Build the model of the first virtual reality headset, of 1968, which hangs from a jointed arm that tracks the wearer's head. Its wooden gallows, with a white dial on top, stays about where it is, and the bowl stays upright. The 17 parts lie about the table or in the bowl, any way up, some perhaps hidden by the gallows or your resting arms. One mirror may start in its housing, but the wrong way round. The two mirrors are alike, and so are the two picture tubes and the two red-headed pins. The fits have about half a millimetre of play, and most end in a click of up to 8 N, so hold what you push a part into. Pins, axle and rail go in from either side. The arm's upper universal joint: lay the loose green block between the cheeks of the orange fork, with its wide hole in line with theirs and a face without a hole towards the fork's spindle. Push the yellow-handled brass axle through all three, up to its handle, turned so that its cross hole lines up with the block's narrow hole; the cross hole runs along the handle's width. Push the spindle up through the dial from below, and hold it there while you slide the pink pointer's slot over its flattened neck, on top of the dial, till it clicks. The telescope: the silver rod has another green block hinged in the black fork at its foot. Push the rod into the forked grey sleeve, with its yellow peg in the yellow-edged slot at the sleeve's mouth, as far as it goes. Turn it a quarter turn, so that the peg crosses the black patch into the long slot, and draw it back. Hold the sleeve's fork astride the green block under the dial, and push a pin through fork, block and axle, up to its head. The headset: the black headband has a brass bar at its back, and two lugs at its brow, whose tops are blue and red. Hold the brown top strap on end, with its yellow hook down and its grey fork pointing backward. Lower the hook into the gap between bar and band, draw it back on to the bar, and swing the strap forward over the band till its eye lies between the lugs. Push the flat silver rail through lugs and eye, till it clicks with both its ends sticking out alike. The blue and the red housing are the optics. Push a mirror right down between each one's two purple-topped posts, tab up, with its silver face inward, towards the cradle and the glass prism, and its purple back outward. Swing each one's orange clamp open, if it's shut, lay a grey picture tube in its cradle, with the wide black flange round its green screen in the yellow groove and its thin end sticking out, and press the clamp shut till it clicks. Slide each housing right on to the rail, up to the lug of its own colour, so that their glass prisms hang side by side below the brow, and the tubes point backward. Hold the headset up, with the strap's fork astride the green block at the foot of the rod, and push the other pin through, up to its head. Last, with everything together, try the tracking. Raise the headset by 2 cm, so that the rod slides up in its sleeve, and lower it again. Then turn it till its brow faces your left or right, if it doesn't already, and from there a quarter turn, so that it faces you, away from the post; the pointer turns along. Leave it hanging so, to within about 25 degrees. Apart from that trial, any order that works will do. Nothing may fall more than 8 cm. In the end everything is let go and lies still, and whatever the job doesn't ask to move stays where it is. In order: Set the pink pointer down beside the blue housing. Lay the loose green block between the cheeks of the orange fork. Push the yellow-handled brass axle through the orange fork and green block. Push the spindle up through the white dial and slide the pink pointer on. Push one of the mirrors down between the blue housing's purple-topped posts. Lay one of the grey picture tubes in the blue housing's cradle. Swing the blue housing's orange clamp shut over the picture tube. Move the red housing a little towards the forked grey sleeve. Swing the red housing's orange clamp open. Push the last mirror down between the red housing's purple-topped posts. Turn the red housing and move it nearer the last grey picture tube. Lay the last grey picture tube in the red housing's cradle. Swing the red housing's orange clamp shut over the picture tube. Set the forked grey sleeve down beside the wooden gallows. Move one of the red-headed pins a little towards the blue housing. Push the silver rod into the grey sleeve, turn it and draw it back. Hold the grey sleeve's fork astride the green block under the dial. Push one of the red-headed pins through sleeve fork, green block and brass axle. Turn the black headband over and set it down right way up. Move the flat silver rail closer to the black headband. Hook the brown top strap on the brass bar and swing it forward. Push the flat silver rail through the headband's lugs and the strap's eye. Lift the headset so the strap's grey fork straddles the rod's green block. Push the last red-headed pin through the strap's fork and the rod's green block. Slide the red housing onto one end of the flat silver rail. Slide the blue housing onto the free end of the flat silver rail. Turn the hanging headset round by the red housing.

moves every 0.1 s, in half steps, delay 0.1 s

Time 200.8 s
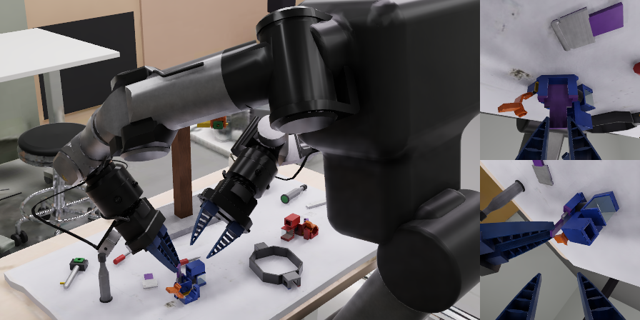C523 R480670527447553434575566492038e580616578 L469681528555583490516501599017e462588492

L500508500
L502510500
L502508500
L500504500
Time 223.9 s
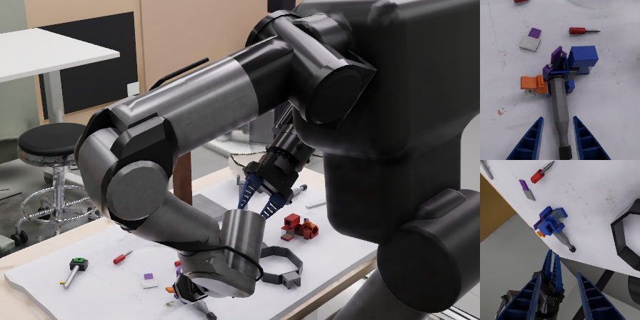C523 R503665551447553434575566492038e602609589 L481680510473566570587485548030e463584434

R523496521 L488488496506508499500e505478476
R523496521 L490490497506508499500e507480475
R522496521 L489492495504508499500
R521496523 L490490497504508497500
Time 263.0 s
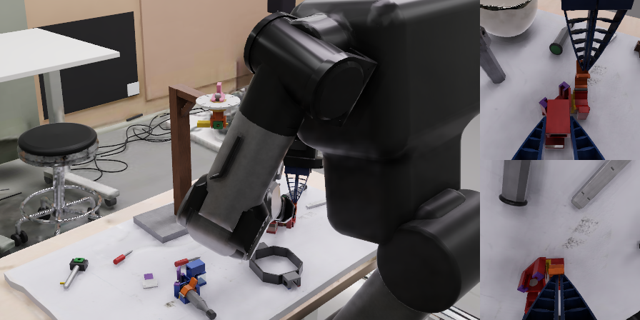C523 R533681604493596474596499472002e596592604 L521684591522553582597500475022e494623473

R498448514
R497480508
hold
hold
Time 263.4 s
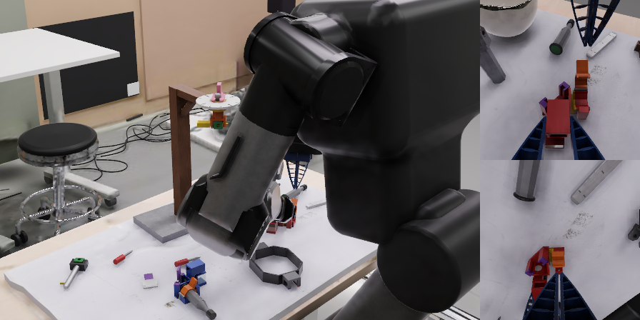C523 R533674606492596475596500472002e597589606 L521684591522553582597500475022e494623473

L500500500500500500514
L500500500500500500512
L500500500500500500510
hold
hold
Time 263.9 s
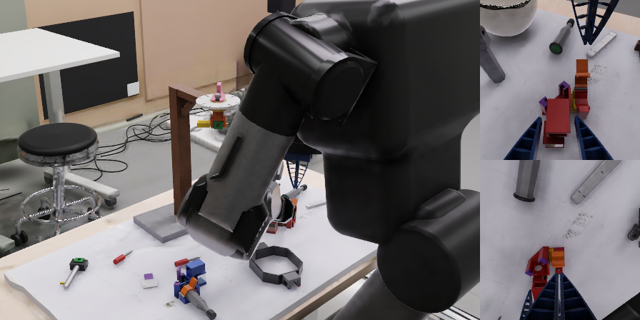C523 R533674606492596475596500472002e597588606 L521684591522553582597500474033e493623472

hold
L492478467
L483456431
L482472449
L494490485
L500496502
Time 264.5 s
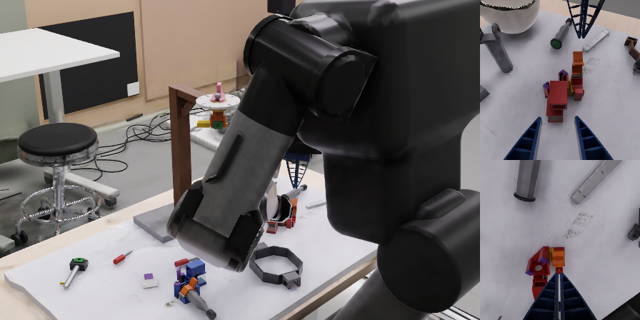C523 R533674606492596475596500471002e597588606 L518679582522553582597500474033e491622463

hold
hold
L480510497496500503500e487494504
L423540488482500516500e451476520
L340564477470498530500e409448537
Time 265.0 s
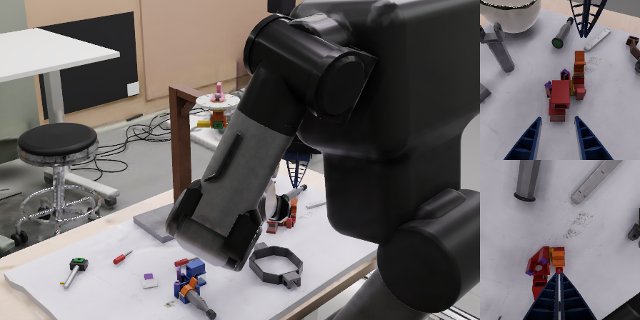C523 R533674606492596475596500472002e597588606 L515680582521556580597501474033e488620464

L263550476464492542500e389422546
L222512478466484546500e393406547
L238472486475480539500e414408539
L319462493487484526500e446434525
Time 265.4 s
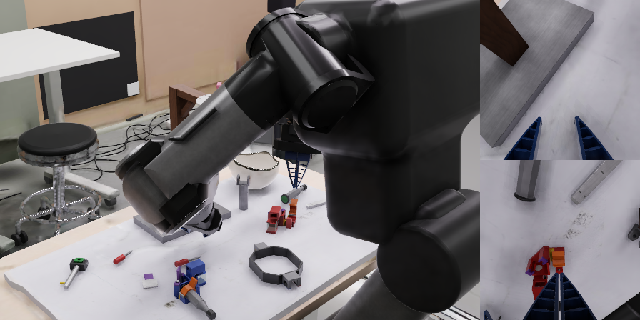C523 R533674606492596475596500472002e597588606 L462687576493577563595524481033e469606472

L424478498496492512500e478470511
L488498498
hold
hold
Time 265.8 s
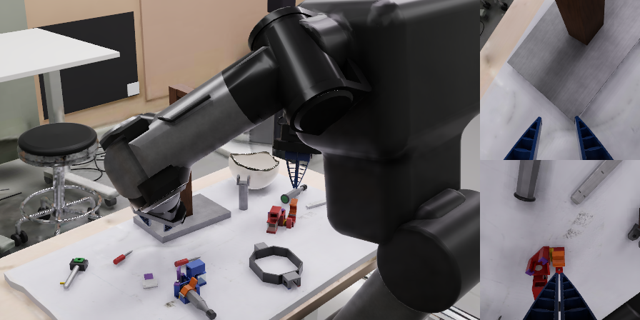C523 R533674606492596475596500472002e597588606 L453684576488578562595528484033e464600474

hold
L499502496496498499500e498496504
L498506484489494495500e491486507
L500512466481488488500e485476510
L499514445474482483500e480466514
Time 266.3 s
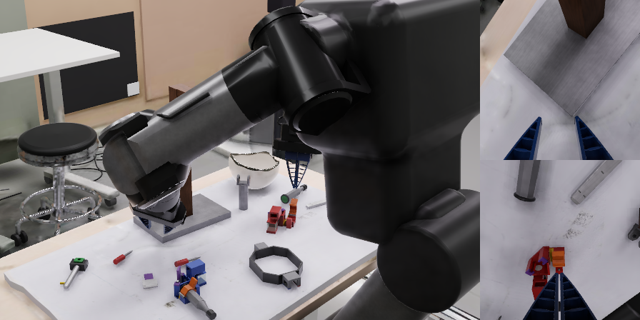C523 R533674606492596475596500472002e597588606 L453685573488581557596524486033e463598475

L497514427466478482500e478458517
L499506417460474481500e477452519
L500496407458472482500e477448521
L498486405458470484500e480446518
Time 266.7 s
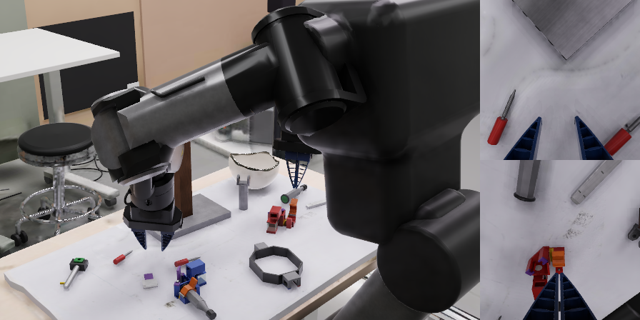C523 R533674606492596475596500472002e597588606 L453688556493595532600507500033e458590478

L498480407461472487500e482450514
L500476421467474490500e487456510
L500478436473480492500e491466507
L503484464485490494500e495480505
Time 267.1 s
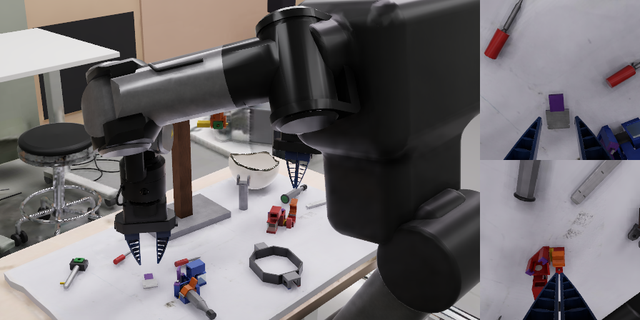C523 R533674606492596475596500472002e597588606 L453685538499600504598501519033e455581481

L500492486494496497500e498490500
L499498496
hold
hold
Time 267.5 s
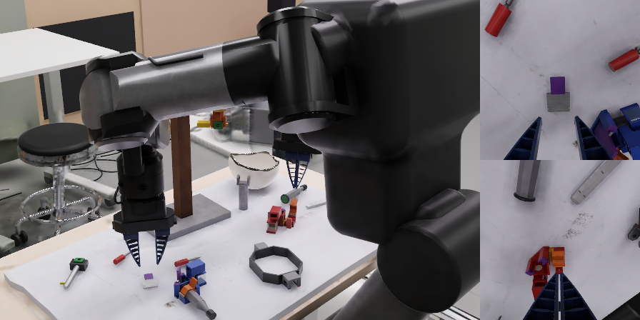C523 R533674606492596475596500472002e597588606 L454683535500600500598500522033e454579482

hold
L500508498500498500515
L500516498500498500515
L502522498500500500508
L504522497
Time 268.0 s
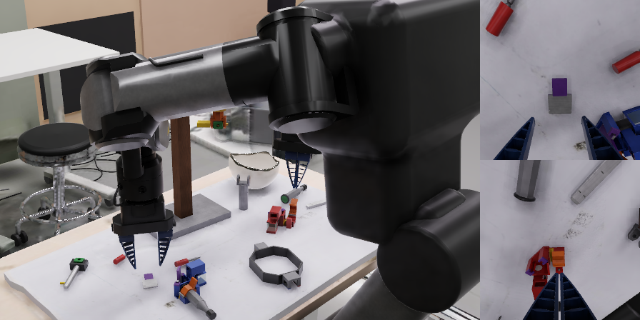C523 R533674606492596475596500472002e597588606 L453685535500600500597500523047e455579482

L502518496
L502516496
L502516498502500500500
L502514498
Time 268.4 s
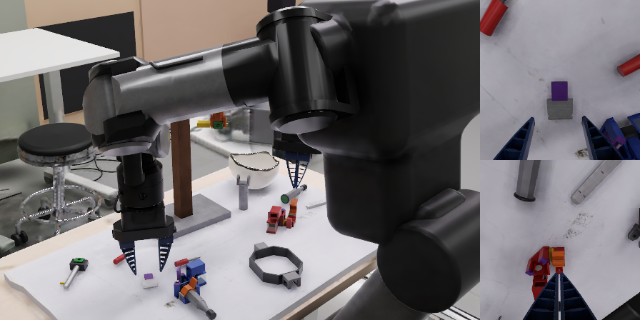C523 R533674606492596475596500472002e597588606 L453688535500600501597500523047e455581482

L502512496
L502512498
L504512501
L502512500
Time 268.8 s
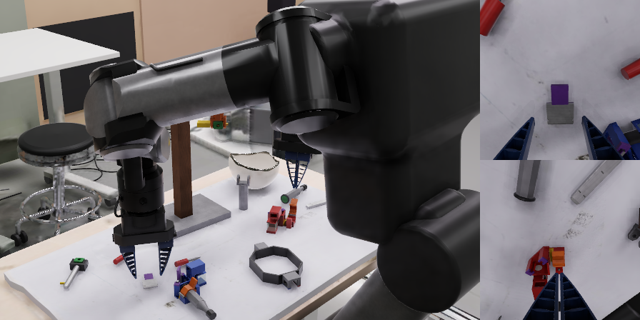C523 R533674606492596475596500472002e597588606 L453690535500600501597500523047e456582482

L502512498
L502512498
L504512499
L502510498
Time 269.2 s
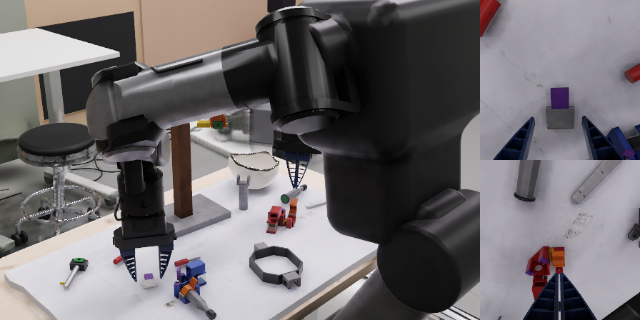C523 R533674606492596475596500472002e597588606 L453692535500600501597500523047e456584483

L502512498
L502512500
L504510499
L502506498500500500460
